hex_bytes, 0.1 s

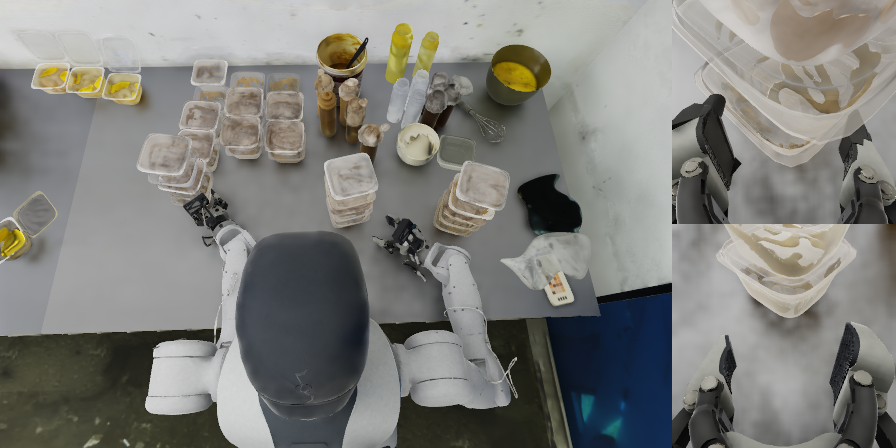R 143 1060 354, -81 21 55, 56 0 83, 76. L -434 1061 451, -64 21 74, 76 0 65, 76. Camera 1114, 0 94 33, 100 0 0

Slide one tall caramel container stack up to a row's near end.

8008008008008008006148028057BC800800800604
